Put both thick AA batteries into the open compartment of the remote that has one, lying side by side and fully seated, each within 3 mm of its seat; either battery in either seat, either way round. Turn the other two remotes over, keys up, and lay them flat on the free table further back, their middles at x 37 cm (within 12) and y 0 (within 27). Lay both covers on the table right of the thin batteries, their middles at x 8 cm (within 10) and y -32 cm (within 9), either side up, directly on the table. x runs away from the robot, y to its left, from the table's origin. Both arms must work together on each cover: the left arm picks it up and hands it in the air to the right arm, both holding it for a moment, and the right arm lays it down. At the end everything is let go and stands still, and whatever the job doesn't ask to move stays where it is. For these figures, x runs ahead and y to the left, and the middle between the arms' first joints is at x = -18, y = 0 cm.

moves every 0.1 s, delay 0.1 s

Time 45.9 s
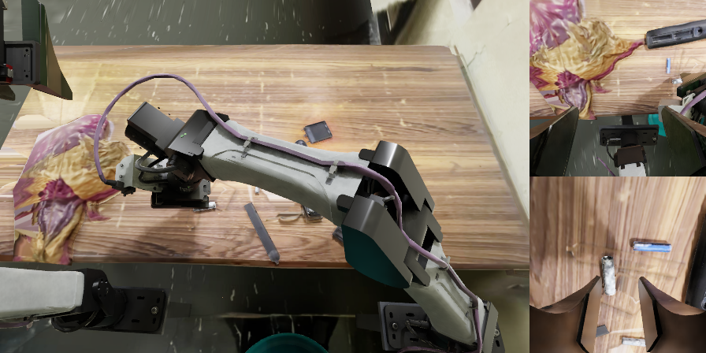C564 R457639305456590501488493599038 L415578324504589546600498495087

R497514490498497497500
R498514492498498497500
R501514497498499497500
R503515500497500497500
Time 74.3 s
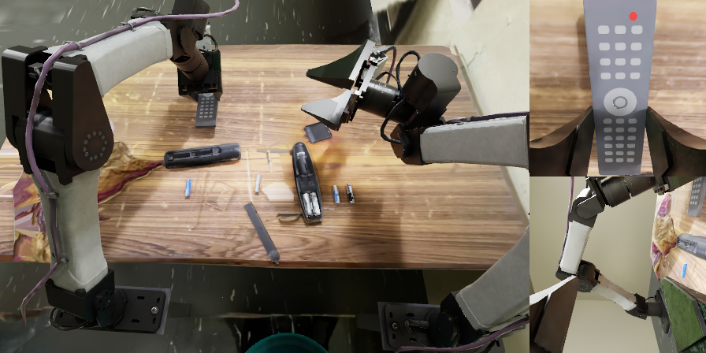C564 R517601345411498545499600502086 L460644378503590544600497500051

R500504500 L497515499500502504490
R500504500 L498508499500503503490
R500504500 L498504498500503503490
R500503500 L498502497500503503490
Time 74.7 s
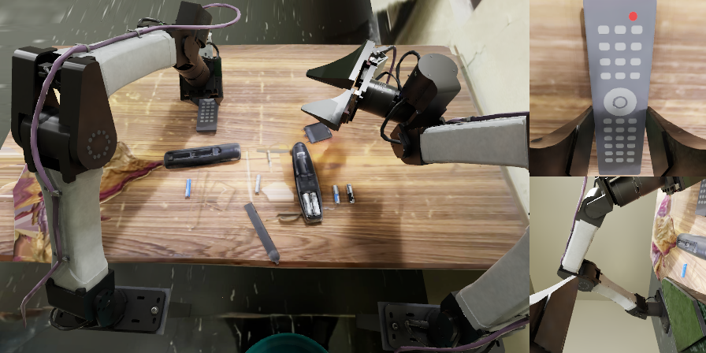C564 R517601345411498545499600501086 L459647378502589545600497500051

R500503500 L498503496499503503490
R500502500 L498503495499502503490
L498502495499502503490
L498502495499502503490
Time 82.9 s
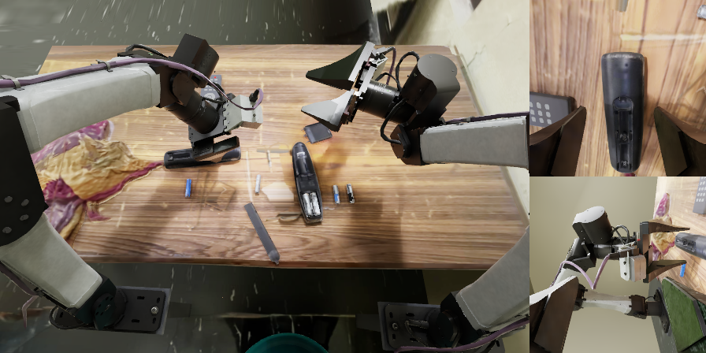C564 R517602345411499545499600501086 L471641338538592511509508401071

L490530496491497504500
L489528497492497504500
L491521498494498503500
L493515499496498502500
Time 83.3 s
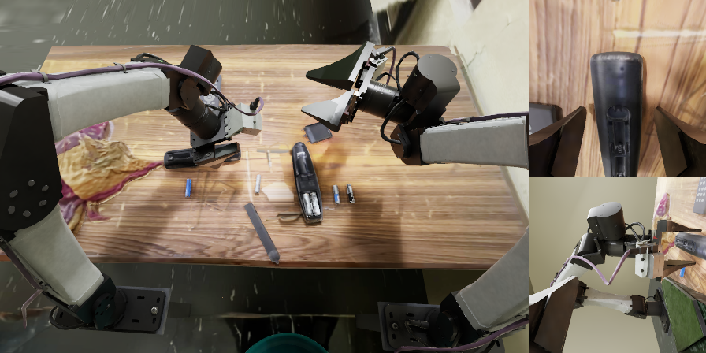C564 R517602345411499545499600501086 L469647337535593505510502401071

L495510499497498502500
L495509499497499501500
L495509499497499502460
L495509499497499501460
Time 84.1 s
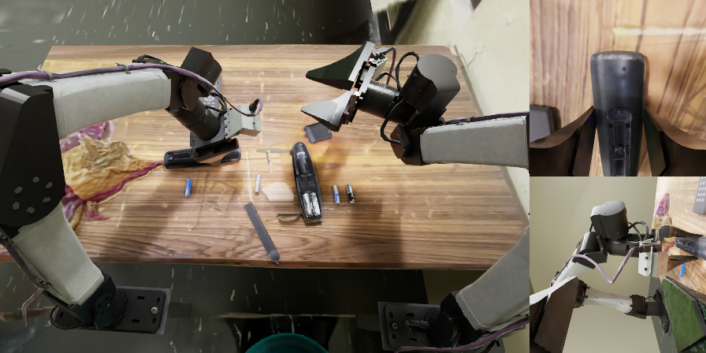C564 R517602345411499545499600501086 L469647337535593505510502401048

L496493500499498501490
L496476502500498500490
L496455501
L497435503
L502430507497494494490
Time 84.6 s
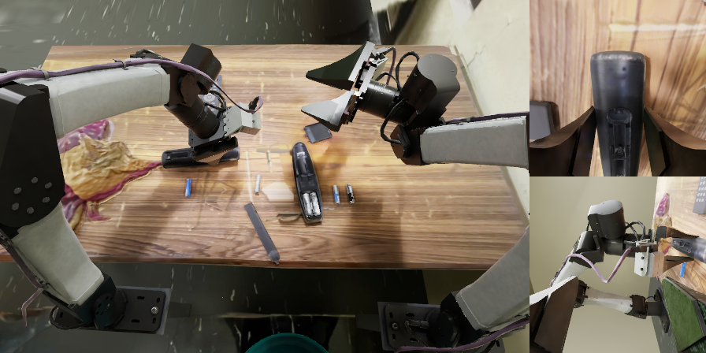C564 R517602345411499545499600501086 L468643336534594504510500401048

L503438506492489489490
L505459503483484485490
L506476499477481482490
L512487499473479480490
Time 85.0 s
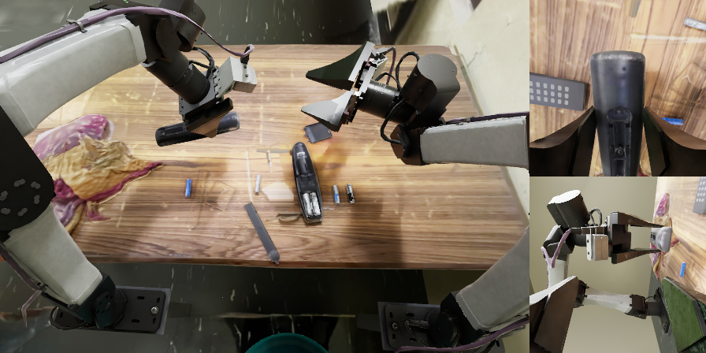C564 R517602345411499545499600501086 L471622343547588505520495402048

L515492500471479478490
L518489502472478477490
L520484505473478475490
L521481507474478475490
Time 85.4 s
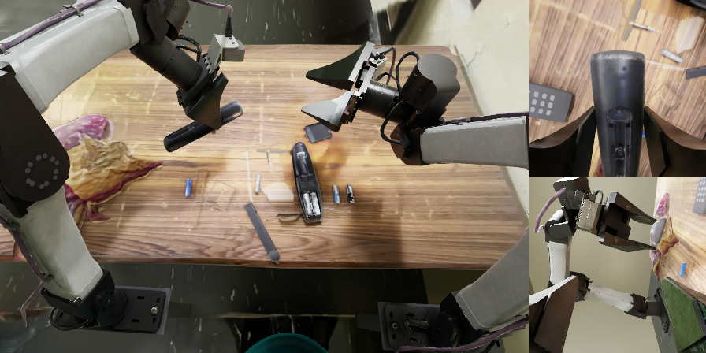C564 R517602345411499545499600501086 L474621344564577497534468412048

L521481510474478474490
L522481513475478473490
L522481516476477473490
L522483516476478473490
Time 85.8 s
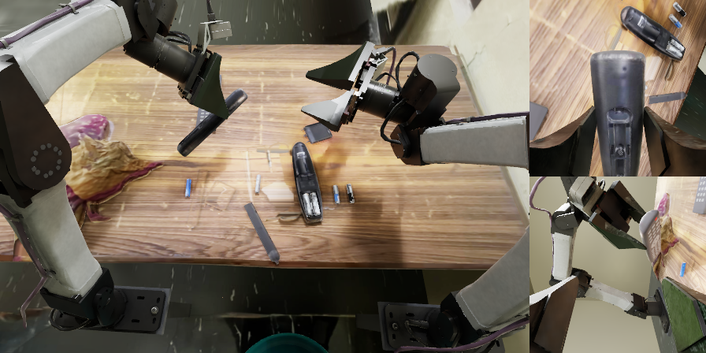C564 R517602345411499545499600501086 L479616347581559497540442429048

L521484515475478473490
L520478517477478472490
L520470519480478471490
L520460521483478470490
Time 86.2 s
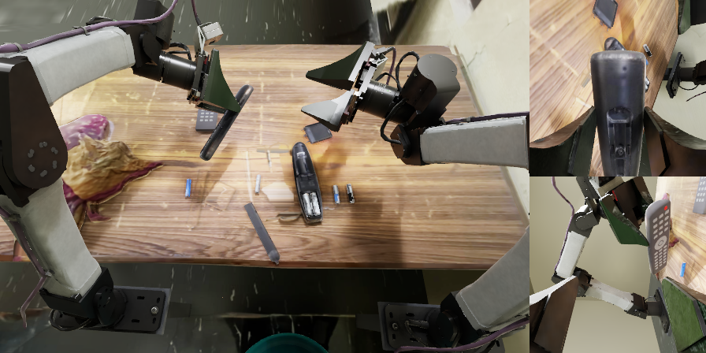C564 R517602345411499545499600501086 L484620348591542503539417460048

L522452522486479470490
R489502502 L521450523488480470490
R479503504 L521450522487479470490
R470509507500502500500 L520452520487479470490
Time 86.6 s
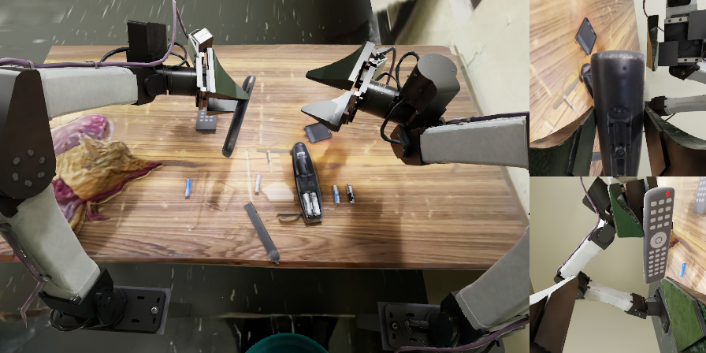C564 R517602344411499545499600501086 L488616352596523518526405485048

R463514511 L521455519488479471490
R466519514500504500500 L519469518492483476490
R473520515502505500500 L516486517496486482490
R482515514504505501500 L511502515498489488490
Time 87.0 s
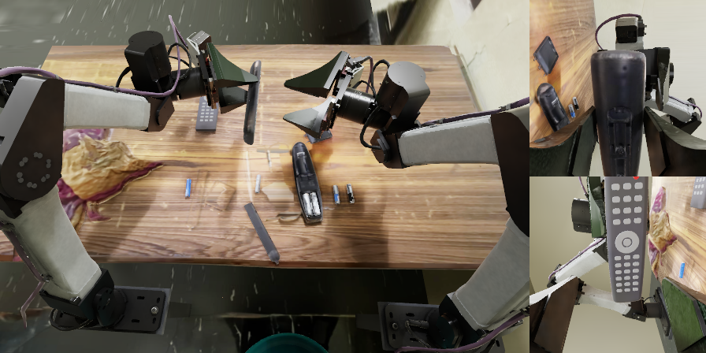C564 R506609345410503544501600495086 L494608355595506530507400498048

R486510513506505502500 L509511512499492492490
R490501511507504502500 L505505510501494494490
R492494509508503502500 L503499509502494495490
R493490508507502502500 L501495508502495496490
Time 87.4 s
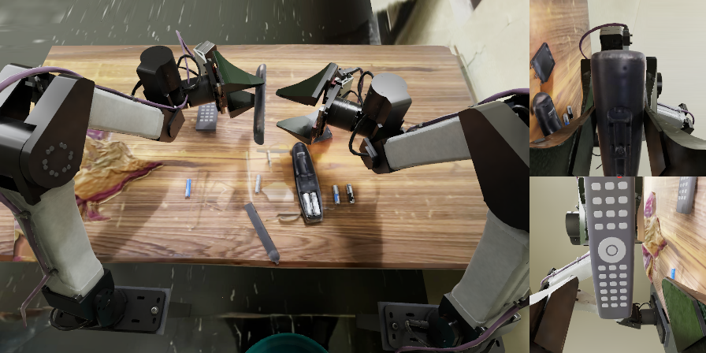C564 R505614346411504546501600495086 L496612356595504532504400502048

R494491507507502502500 L501495508502495496490
R494492507506502502500 L501497507502496497490
R494493506506502502500 L501497507502496497490
R494493506506501502500 L501498507502496497490
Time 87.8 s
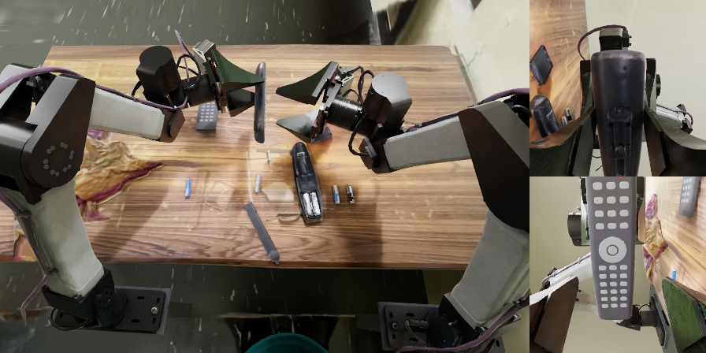C564 R505613346411502546501600496086 L496612356594503533503400501048

R493494506505501501500 L501498506502496497490
R493495506505501501500 L501498506502496497490
R493495506505501501500 L501498506501496497490
R493495506505501501500 L501499506501496497490
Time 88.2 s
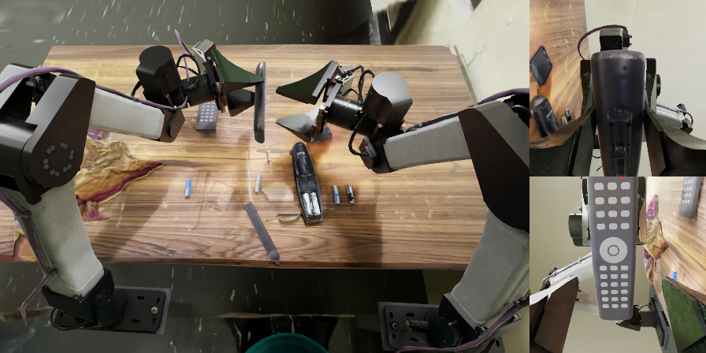C564 R505613346411502546500600497086 L496612356594503533503400500048

R494495506505501501500 L501499506501496497490
R494495506505501501500 L501499506501496497490
R495496504504501501500 L501499506501496497490
R495497503504501501500 L501500506501496498490
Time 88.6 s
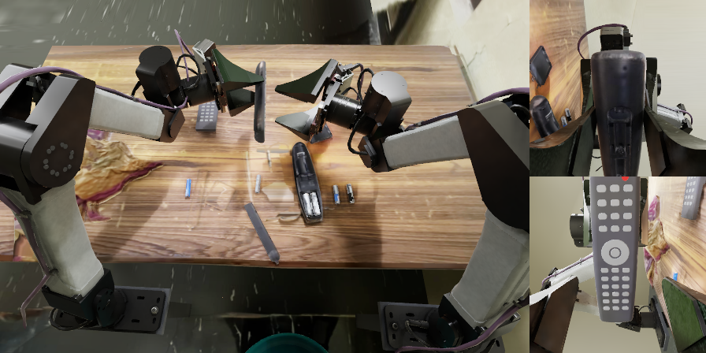C564 R504612347411501546500600498086 L496611356594502533502400500048

R495498503503501501500 L501500506501496498490
R496498503503501501500 L501500506501496498490
R496498504503501501500 L501500506501496498490
R496498504503501501500 L501500506501496498490
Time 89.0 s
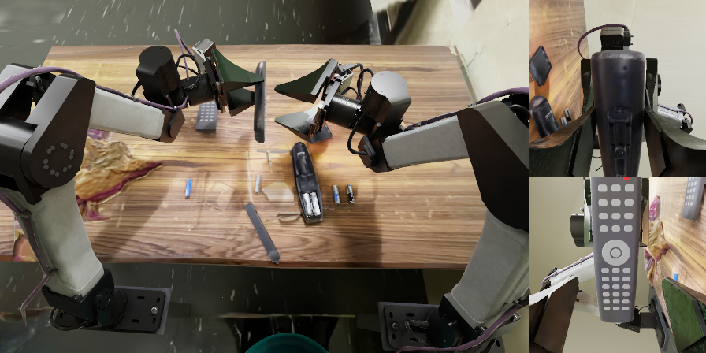C564 R504612347411501546500600498086 L496611356594502533502400500048

R496498504503501501500 L501500506501496498490
R496498504503501501500 L501500504500497498490
R496498504503501501500 L500500502
R497498503
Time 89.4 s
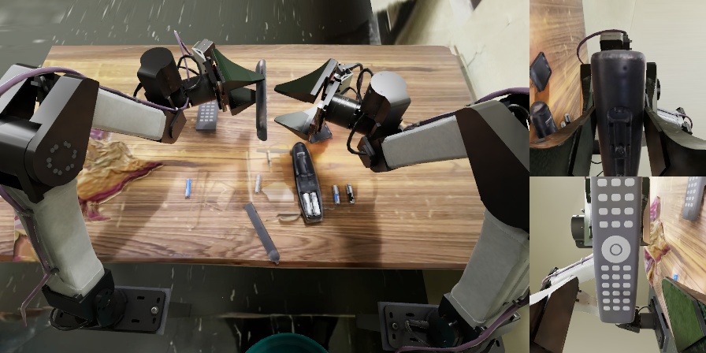C564 R504612347411500546500600499086 L497611357593501536501400500048

R498498501
R499498501
hold
hold
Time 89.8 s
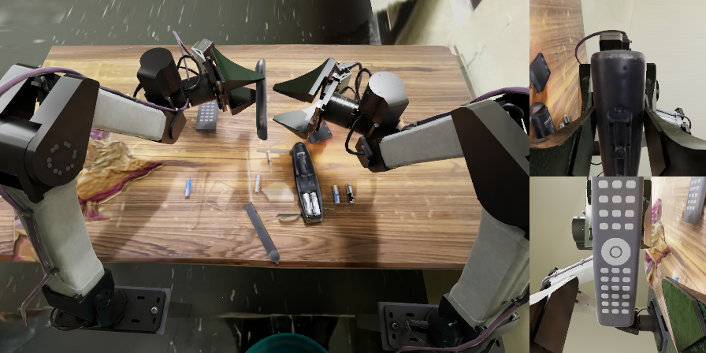C564 R503612348412499547499600500086 L497611357593500536501400500048

hold
hold
hold
hold
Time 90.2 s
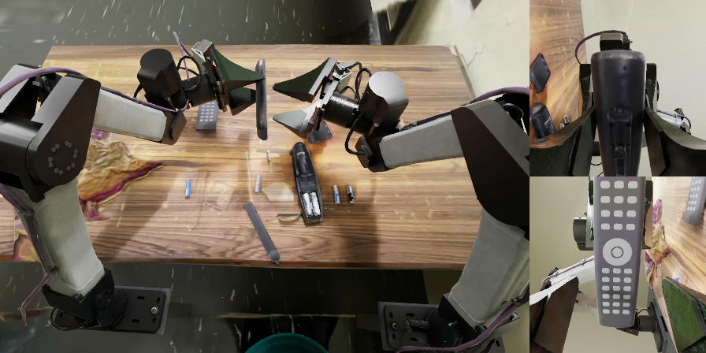C564 R503612348412499547499600501086 L497611357593500537500400500048

R497499497501499500500 L504501497499502500490
R493498494501498500500 L508502494499503501490
R491498492501497500500 L511502492499504501490
R490498491501497500500 L513501490499504501490
R494499495 L509501494499503501490
R498498497 L504501497
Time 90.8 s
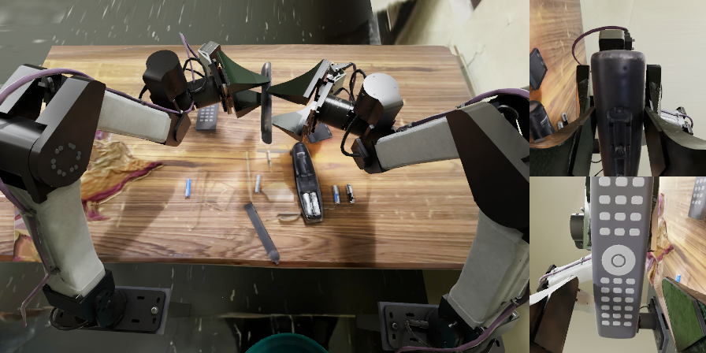C564 R500612346410499544499600501086 L500612355594500534500400500048

R501499499500500500460
R501499500500500500460
R501499500500500500460
R501499500500500500460
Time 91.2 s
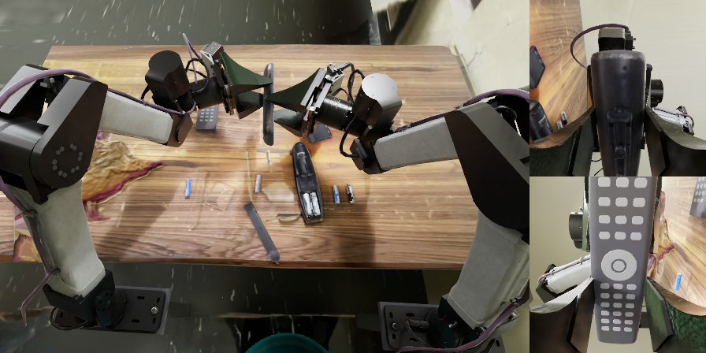C564 R499611345410499544499600501048 L501612354594500533500400500048

R501499500500500500460
R501499500500500500460
hold
hold
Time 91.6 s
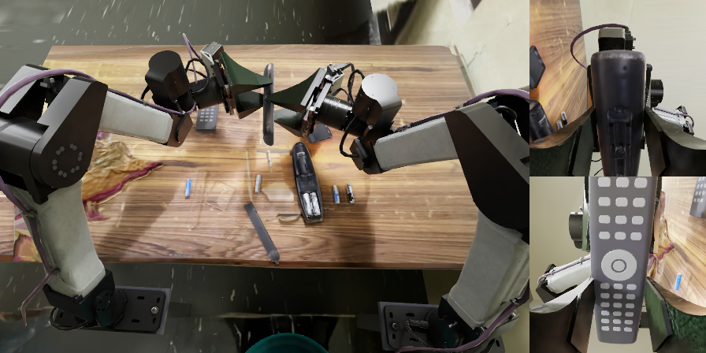C564 R499611345410499544499600501048 L501612354594500533500400500048

L500501501499500500524
L500501501499500500524
L500501501499500500522
hold
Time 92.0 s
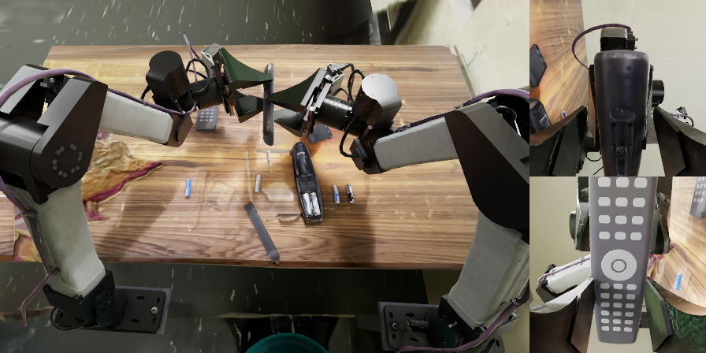C564 R499611345410499544499600501048 L501612354594502533501400502070

L501498501
L501497500
L500497501
L500497501
L500497501
R514500501 L488497501
R527501502500501499490 L476497502502499500500
R538506507500501490490 L471500493501498506500
R545510509499500482490 L470502482499498512500
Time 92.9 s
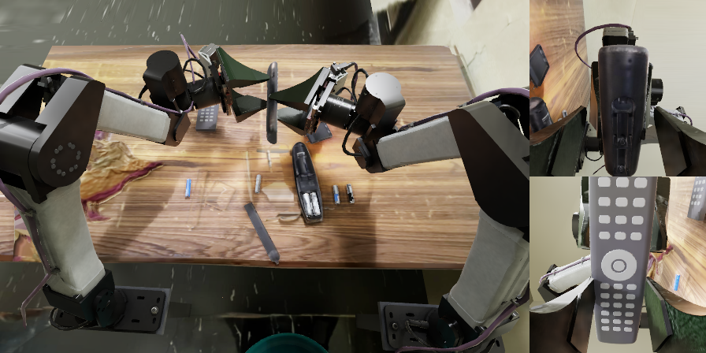C564 R503612347411499546500600501048 L498613356594503534502400503070

R542512509499498473490 L483502463498498520494
R536510509499496468490 L495500453499498526494
R533512510499495464490 L498507451497496531493
R534520507496496462490 L500520450493495535500
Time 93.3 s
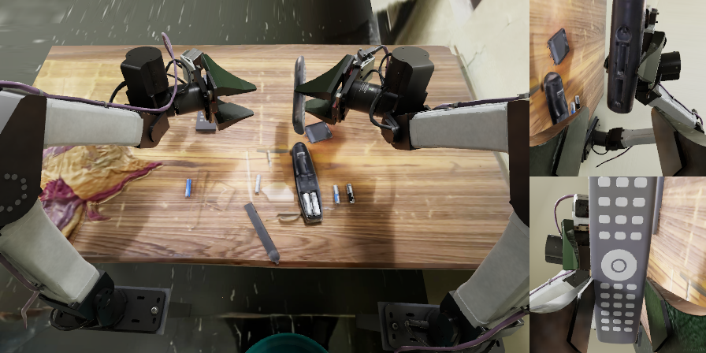C564 R517614356416523549528596503048 L492611345590522538521403507064

R538529505493498460490 L496532450490493537494
R542532504492500459490 L491538450488491539495
R542533504492500459490 L488538450488490540493
R542537504491500458490 L487535451489490539500
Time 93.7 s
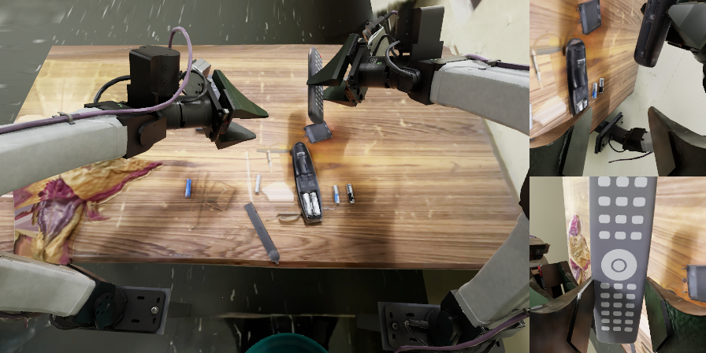C564 R527616363430551551561579505048 L495616330575554539551416517057

R543545504489500458490 L486529453490490539494
R545548503488501457490 L486521458492490538500
R545546502489501458490 L486513461494489537494
R546540503490502458490 L485510462494487536500
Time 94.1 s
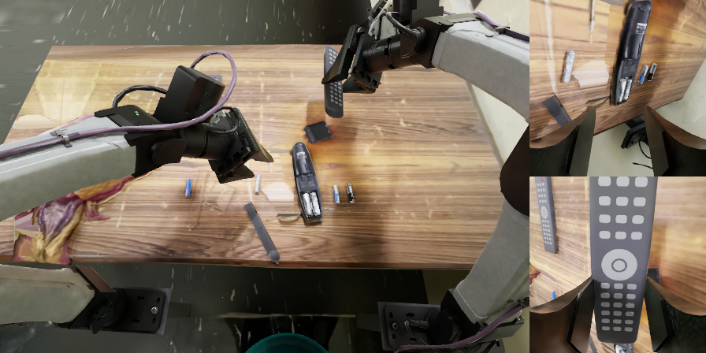C564 R539624370457575550587550500048 L495625314548581533578443527050

R544536504491502458490 L483512461493486536494
R542533505492501459490 L482517460492485537500
R534538501492501466490 L480525465493486535495
R528544496492501474490 L478527470494487531500
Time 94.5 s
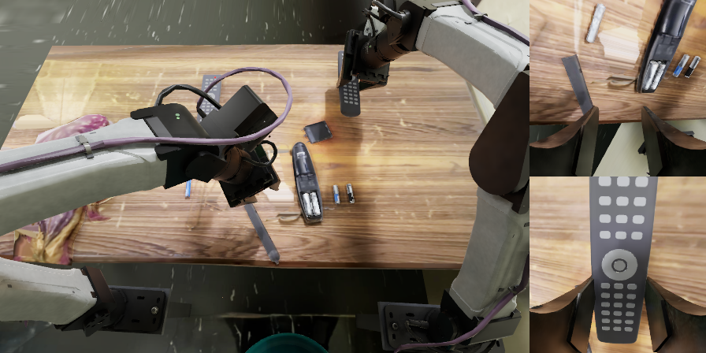C564 R549631375487586549599516499048 L497629300518594529589472535043

R520546492492501483490 L478529482497489522500
R513544491493500489490 L482530492499491515500
R507540491495500493490 L486527498501494509500
R504537493496500495490 L488527499501496506500
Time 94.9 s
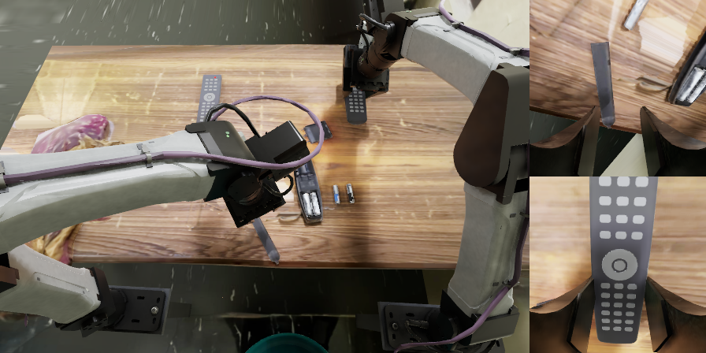C564 R553640375497589546600504497048 L494636296501596527590487542042

R502529495497500497490 L490521498501498505500
R500522496497500497490 L494513500501498503500
R500517495497499498490 L496507501502499502500
R500516494497500497490 L495506500501499503500
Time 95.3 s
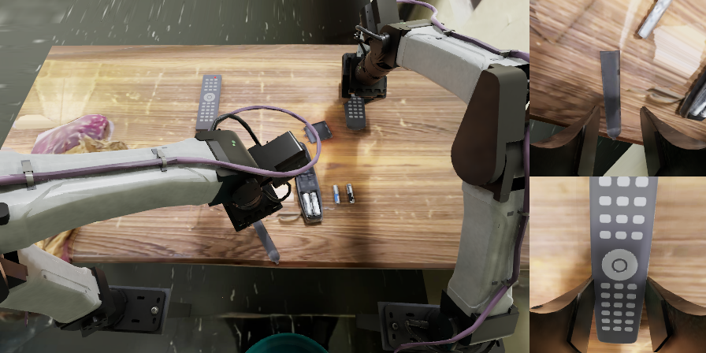C564 R554644375498589546600503497048 L493641296499596526589489544042

R500516493496499498490 L494507499501499503500
R500517492496500498490 L493507499501499503500
R500517492496500498490 L493506499501499503500
R500517492496500498490 L493506499501499503500
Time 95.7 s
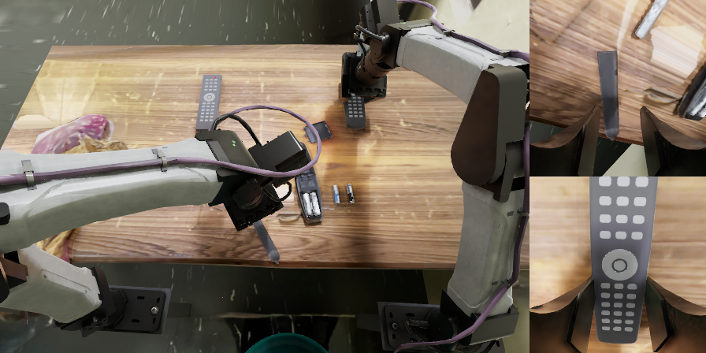C564 R554644375498588547600503497048 L493641296499596527589489544042

R500517491495500498490 L492506498501499504500
R501517491495500498490 L492506498501499504500
R501517491495500498490 L492506498501499504500
R500517491495500498490 L492506498501499504500
R500517491495500498490 L492506498501499504500
R500517491495500498490 L493506498500499503500
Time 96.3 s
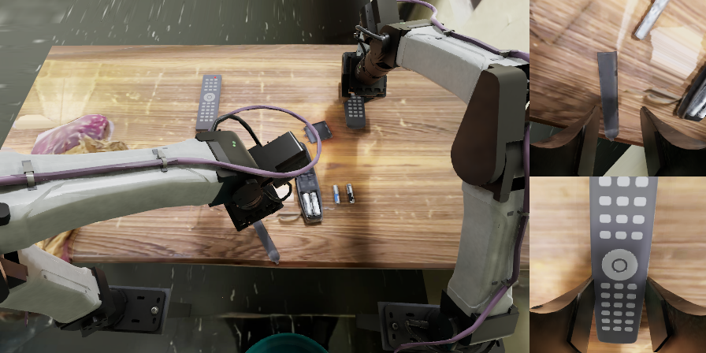C564 R554644375498588547600503497048 L493641296499596527589489544042

R501517491495500498490 L493506498500499503500
R500517491495500498490 L493506498
R501516491496500498490 L493506498
R501514491496500498490 L494505498
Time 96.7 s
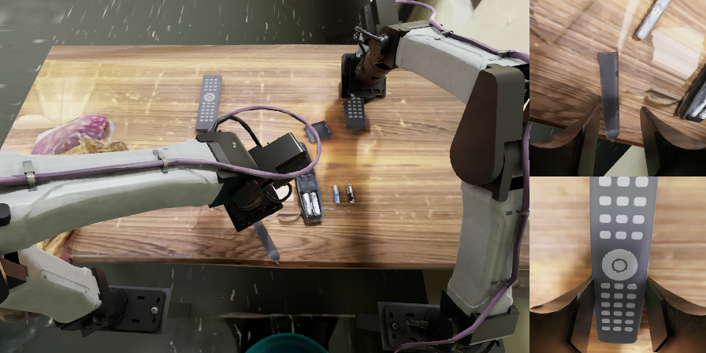C564 R554645375499589546600503497048 L493641296498596527589489544042

R501513492496500498490 L494505498
R500510494497500498490 L494505499
R500510494497500498490 L494505499
R500510494497500498490 L494505499
R500510494497500498490 L494505499
R501510494497500498490 L494505499
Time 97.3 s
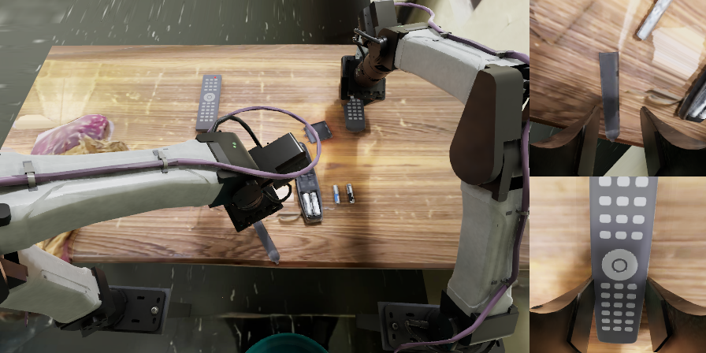C564 R554645374499589545600502498048 L493641296498596527589489544042

R501509494497500498490 L494505498
R501508495 L496503499
R501506495 L498501499
R501506495
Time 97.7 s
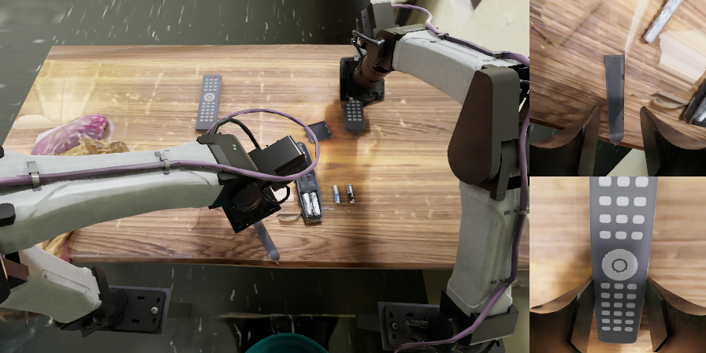C564 R553646374500589545600501497048 L492642296496596527589491545042

R501506495
R501506495
R500504498499500500490 L499504498499501501500
R499502500 L499507497499501502500
R500503500 L498510497498501503500
R500504500 L499511497498501504500
R500503500 L499512498498501504500
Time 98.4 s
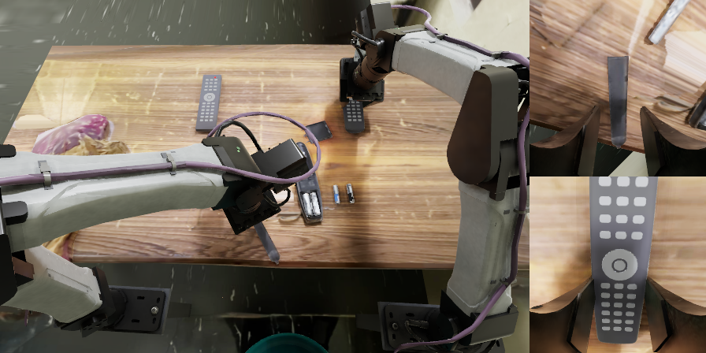C564 R553647374500589545600501497048 L491645295493596526589494544042

R500503500 L500511499498501503500
R500503500 L501508500498500502500
R500503500499500500518 L502506501499500502500
R500503500499500500518 L503506501
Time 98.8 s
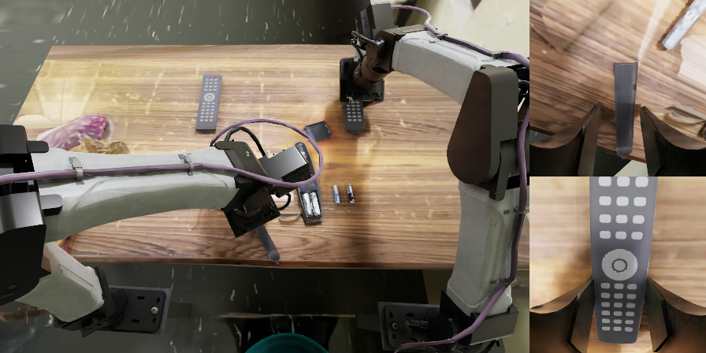C564 R553647374500589545600501497048 L490648294489597524590499544042

R500503500499500500516 L503507502499500502500
R500503500 L503508502
R500503500 L503508501
L503508501
